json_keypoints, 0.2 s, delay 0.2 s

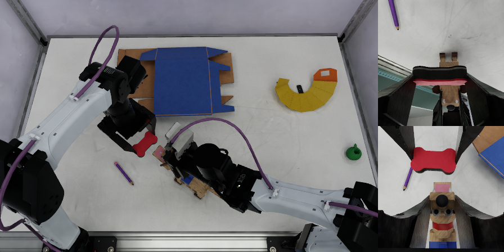R 234 62 144, 55 77 -32, 81 -59 -1, 32. L 272 136 137, -6 -5 -100, 76 -65 -1, 67. Camera -25 -3 869, 42 1 -91, 0 -100 -1
{"right": {"points": [167.4, -29.9, 183.0, 213.0, 77.3, 144.2, 255.0, 46.8, 143.9]}, "left": {"points": [278.8, 142.4, 256.5, 305.0, 107.8, 136.5, 239.1, 164.5, 137.2]}}

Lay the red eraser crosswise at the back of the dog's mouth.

{"right": {"points": [167.6, -30.0, 183.0, 215.6, 75.4, 144.2, 252.6, 48.6, 144.0]}, "left": {"points": [269.4, 117.9, 265.0, 301.2, 91.0, 145.6, 237.9, 139.9, 144.5]}}
